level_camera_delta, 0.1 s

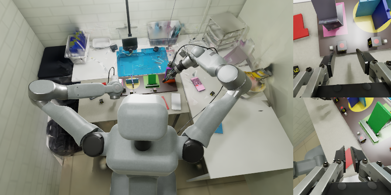R 134 959 687, -61 78 -14, 32 41 85, 15. L -181 1068 661, -3 89 45, 100 0 8, 41. Camera 1140, 1 87 50, 100 -1 0

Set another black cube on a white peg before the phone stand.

R500500500500500500501 L536494502501526500501
